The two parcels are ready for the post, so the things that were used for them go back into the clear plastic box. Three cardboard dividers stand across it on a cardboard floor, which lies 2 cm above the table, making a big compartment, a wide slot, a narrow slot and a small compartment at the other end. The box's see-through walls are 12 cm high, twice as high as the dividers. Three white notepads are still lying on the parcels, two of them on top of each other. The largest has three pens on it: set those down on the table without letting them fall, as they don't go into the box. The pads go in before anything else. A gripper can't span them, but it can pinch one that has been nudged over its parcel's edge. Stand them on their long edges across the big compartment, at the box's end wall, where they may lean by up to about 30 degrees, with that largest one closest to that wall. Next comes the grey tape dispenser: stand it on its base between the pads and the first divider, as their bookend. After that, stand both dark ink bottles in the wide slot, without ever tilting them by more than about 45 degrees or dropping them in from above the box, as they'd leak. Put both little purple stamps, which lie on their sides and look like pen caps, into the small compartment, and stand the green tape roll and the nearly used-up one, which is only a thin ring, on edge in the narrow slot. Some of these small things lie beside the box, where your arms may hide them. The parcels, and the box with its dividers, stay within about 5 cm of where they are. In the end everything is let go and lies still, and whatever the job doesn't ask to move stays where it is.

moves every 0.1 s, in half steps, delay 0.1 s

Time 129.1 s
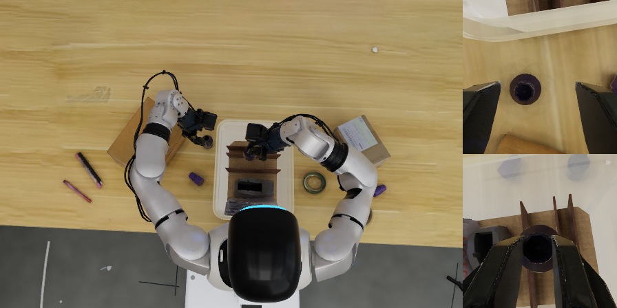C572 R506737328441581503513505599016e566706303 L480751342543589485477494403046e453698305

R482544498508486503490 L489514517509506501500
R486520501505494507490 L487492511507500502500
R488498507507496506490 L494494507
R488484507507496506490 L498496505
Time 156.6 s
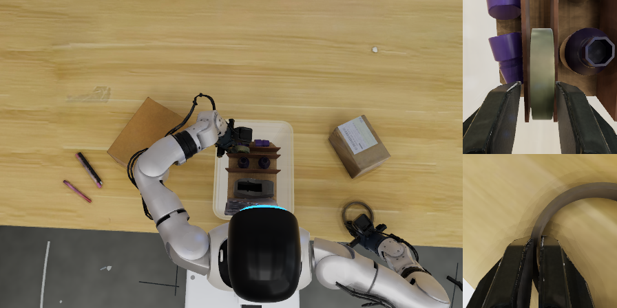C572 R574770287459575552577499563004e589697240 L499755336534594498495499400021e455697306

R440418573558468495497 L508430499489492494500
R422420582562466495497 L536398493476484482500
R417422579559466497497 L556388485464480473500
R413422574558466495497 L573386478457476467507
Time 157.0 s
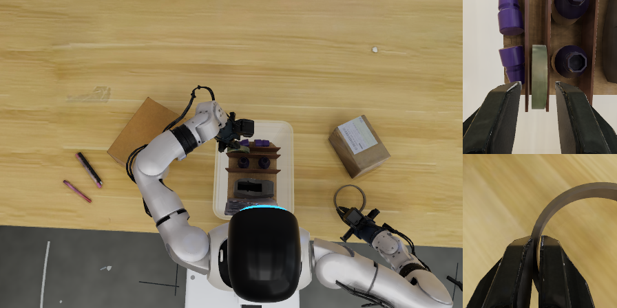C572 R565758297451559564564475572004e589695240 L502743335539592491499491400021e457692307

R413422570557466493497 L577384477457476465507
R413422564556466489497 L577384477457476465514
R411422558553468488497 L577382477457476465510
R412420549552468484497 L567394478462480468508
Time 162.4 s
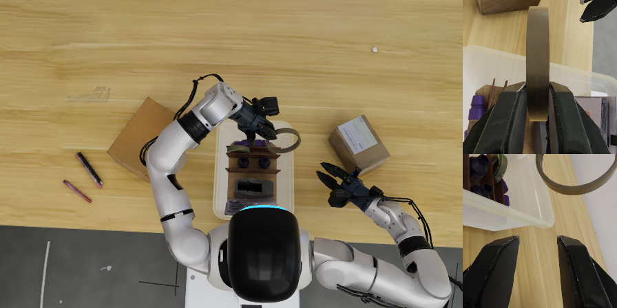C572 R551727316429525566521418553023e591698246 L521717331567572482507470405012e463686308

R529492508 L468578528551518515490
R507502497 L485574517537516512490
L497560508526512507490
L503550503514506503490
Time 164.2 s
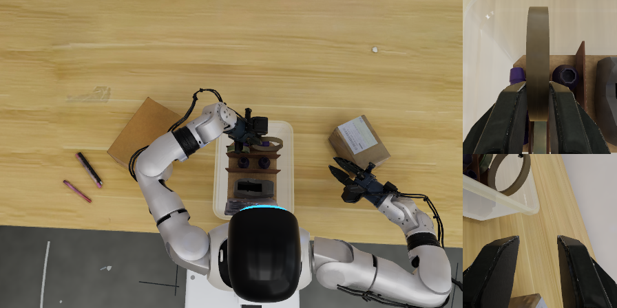C572 R556725318429522566522417551023e592698248 L515738335559581497497499400012e456696307

L498530501
L497536499
L498536501
L496534501
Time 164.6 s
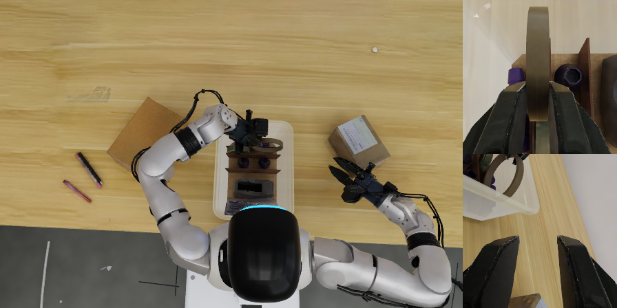C572 R556725318429522566522417551023e592698248 L516742336559581496495499400012e457698307

L496536500
L497536499
L498536501
L498522501
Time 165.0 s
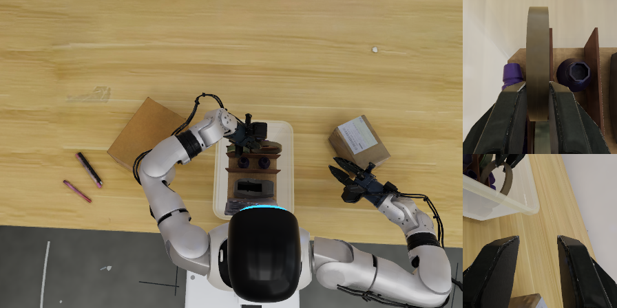C572 R556725318429522566522417551023e592698248 L516748336559580496495499400012e457702307

L498512501
L497504499501500502514
L496504500501500502510
L497504499501500502507
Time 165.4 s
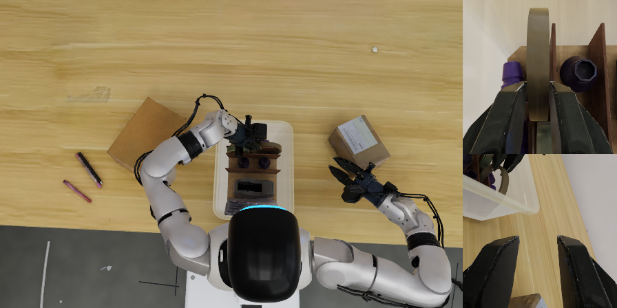C572 R556725318429522566522417551023e592698248 L516750336559581497495499400018e457703307

L497504497
L497504499
hold
L486468501
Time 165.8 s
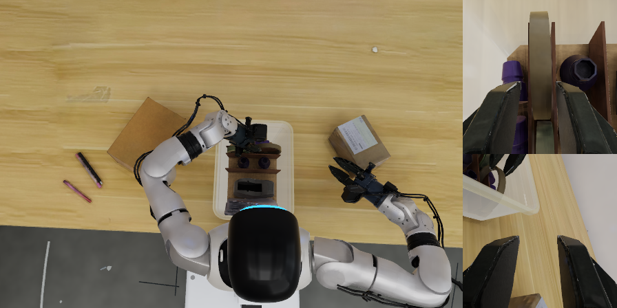C572 R556725318429522566522417551023e592698248 L516750336559581497495500400022e457702307

L475432501497500499500
L448404499
L428396496
L421406494
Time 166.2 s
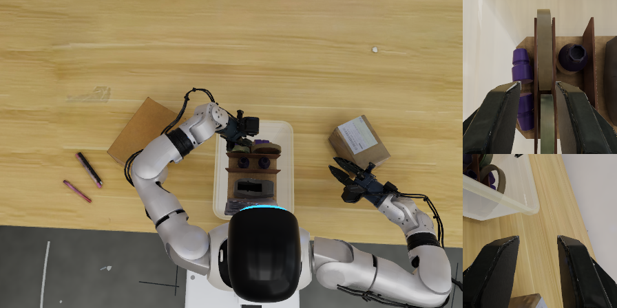C572 R556725318429522566522417551023e592698248 L507739337558582498497500400022e453696305

L432416492499504498500
L463450493
L488476496
L502492499
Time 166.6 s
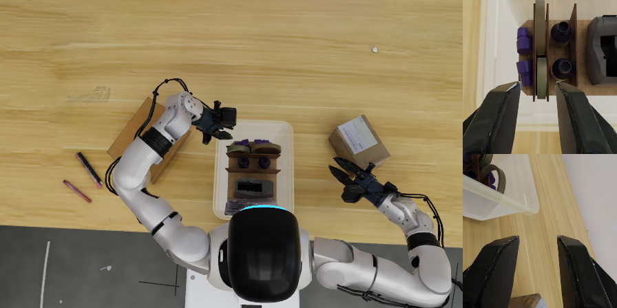C572 R556725318429522566522417551023e592698248 L496727336558581497496499400022e446689300

L501494504
L501492504
L503494503
L503494501
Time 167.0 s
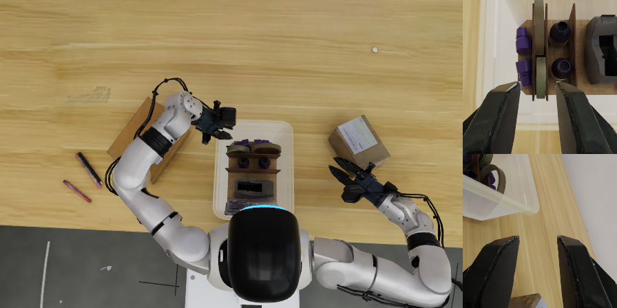C572 R556725318429522566522417551023e592698248 L496727336558581496496499400022e446689300

L503496501
hold
hold
hold
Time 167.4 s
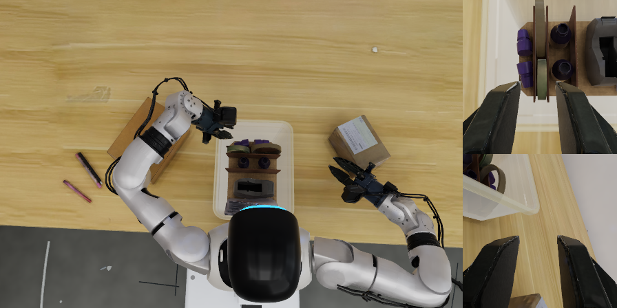C572 R556725318429522566522417551023e592698248 L497727336558581497496499400022e446689300

hold
hold
hold
hold
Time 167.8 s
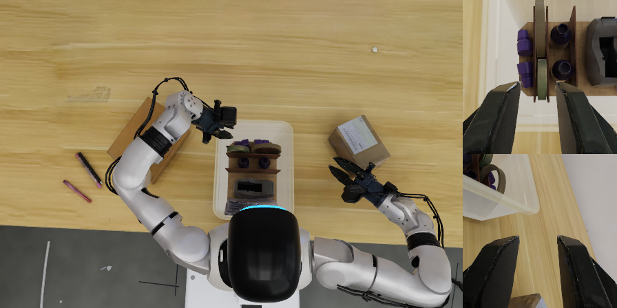C572 R556725318429522566522417551023e592698248 L497727336558581497495499400022e446689300

hold
hold
hold
hold
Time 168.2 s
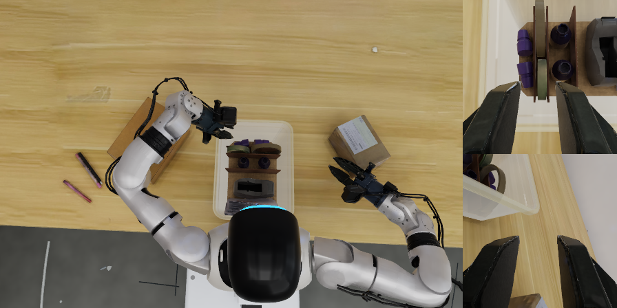C572 R556725318429522566522417551023e592698248 L497727336558581497495499400022e446689300

hold
hold
hold
hold
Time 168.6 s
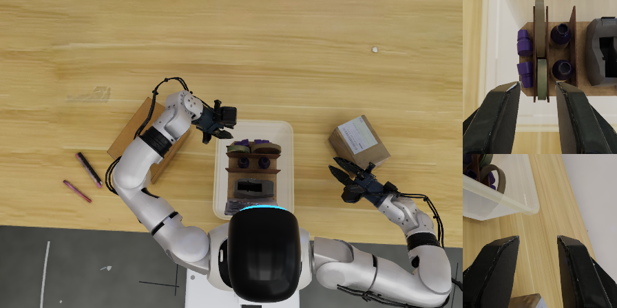C572 R556725318429522566522417551023e592698248 L497727336558581497495499400022e446689300

done
